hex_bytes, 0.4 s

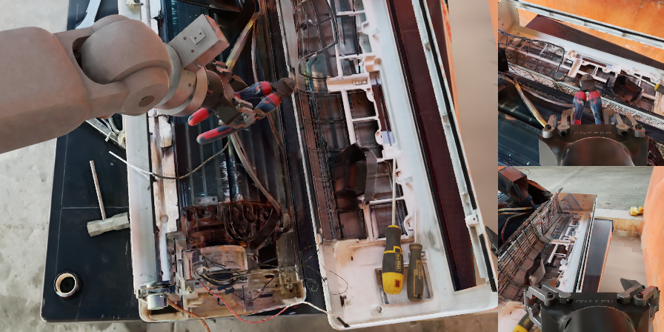R 382 843 218, -23 56 79, 96 0 28, 102. L 8 831 390, 48 84 26, 49 -1 -87, 48. Camera 1063, 0 94 33, 100 0 0

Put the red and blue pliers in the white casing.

800800800800800800000C5E8D0B0277E8338DDB47
